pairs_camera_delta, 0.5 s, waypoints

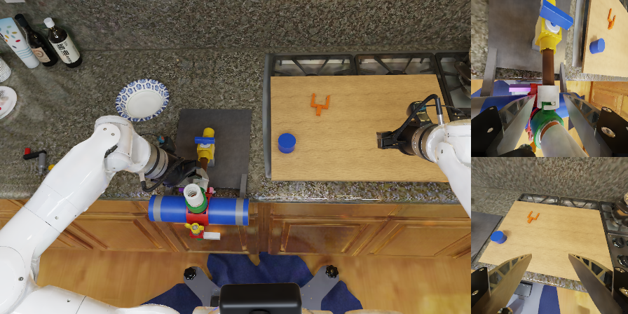R 397 -57 905, -3 -15 99, 99 -15 0, 63. L -101 71 992, 50 30 81, 86 -27 -43, 52. Camera 1031, -7 -48 -87

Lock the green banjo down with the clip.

R: position x=+0 y=+0 z=+0 | L: position x=-27 y=-18 z=-39 rotation rx=+0.4 ry=-0.4 rz=-0.2 grip=-1
